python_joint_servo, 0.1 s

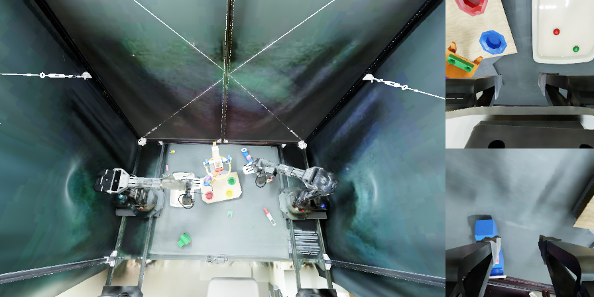R joints -33 -1 35 -9 40 -141, 219 -176 76, 24 15 -96, -43 90 4, 39. L joints 2 -11 29 22 68 86, 100 167 162, 35 -8 -93, 4 100 -7, 45. Camera -218 19 1240, 44 -2 -90, 1 -100 2
right.servo_j([-0.576, -0.015, 0.612, -0.162, 0.706, -2.464])
right.gripper.move(0.039)
left.servo_j([0.040, -0.190, 0.510, 0.389, 1.180, 1.497])
left.gripper.move(0.045)

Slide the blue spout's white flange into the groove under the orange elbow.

right.servo_j([-0.636, -0.013, 0.646, -0.180, 0.671, -2.540])
right.gripper.move(0.040)
left.servo_j([0.033, -0.146, 0.442, 0.233, 1.215, 1.536])
left.gripper.move(0.046)
